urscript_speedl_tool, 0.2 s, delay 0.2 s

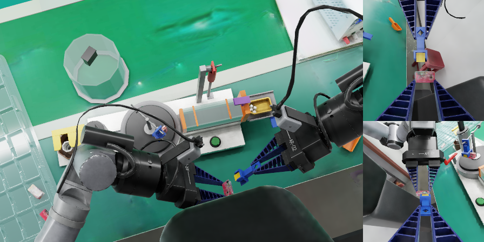R 152 910 115, -81 43 -39, -12 54 84, 19. L 84 950 71, 92 38 -11, 12 -54 -83, 35. Camera 1119, 0 97 23, 100 0 0

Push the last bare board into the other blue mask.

speedl(in_tool([0.000, 0.000, 0.000, 0.00, 0.00, 0.00]), a=5) # right
rq_move(255) # right
speedl(in_tool([0.019, -0.003, 0.012, 0.05, 0.04, 0.00]), a=5) # left
rq_move(255) # left
